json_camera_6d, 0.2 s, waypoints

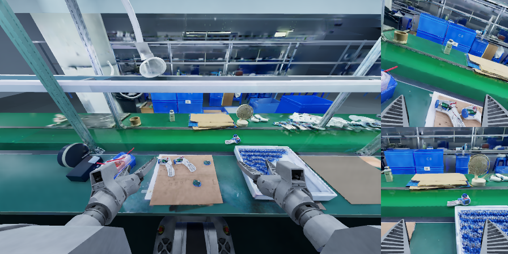R 284 161 502, 0 -21 98, 100 1 0, 119. L -225 168 507, 3 -20 98, 95 -31 -9, 119. Base. Camera 617, 0 -84 -55
{"right": {"position": [0.284, 0.161, 0.502], "rotation": [0.007, -0.977, -0.211, 1.000, 0.007, 0.001], "gripper": 0.119}, "left": {"position": [-0.225, 0.168, 0.507], "rotation": [-0.318, -0.930, -0.183, 0.948, -0.306, -0.091], "gripper": 0.119}, "base": [0.000, 0.000, 0.000]}

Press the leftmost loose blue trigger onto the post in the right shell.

{"right": {"position": [0.284, 0.161, 0.502], "rotation": [0.007, -0.977, -0.211, 1.000, 0.007, 0.001], "gripper": 0.119}, "left": {"position": [-0.225, 0.169, 0.507], "rotation": [-0.318, -0.931, -0.182, 0.948, -0.306, -0.091], "gripper": 0.119}, "base": [0.009, 0.003, 0.000]}
